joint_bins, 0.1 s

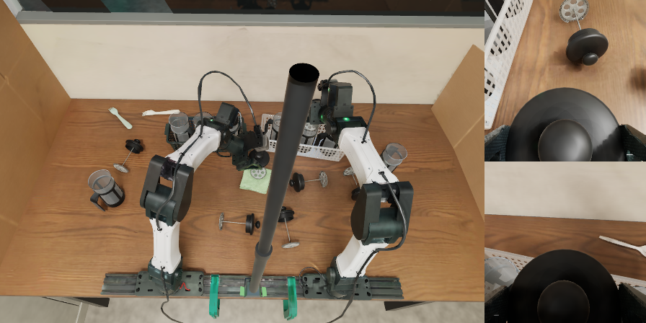R joints 5 100 85 -21 0 0, 514 -206 252, 81 7 -58, 9 -100 1, 72. L joints -22 112 88 -42 43 61, 378 -12 153, 4 -74 -68, -100 -1 -5, 71. Camera -153 43 979, 53 0 -85, 2 -100 1

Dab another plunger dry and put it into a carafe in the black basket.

128 133 128 129 127 127 85 128 128 128 128 128 128 84
